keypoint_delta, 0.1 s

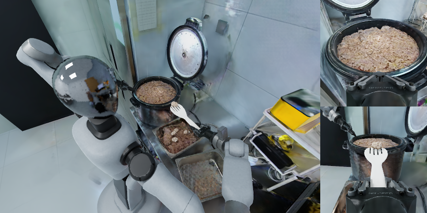R 197 720 527, -51 38 77, 83 1 55, 34. L -207 730 870, 79 60 12, 14 1 -99, 0. Camera 1019, 0 73 69, 100 0 0

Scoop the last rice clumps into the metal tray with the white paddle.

R516521453534505522478505483 L499504498498502500497502500
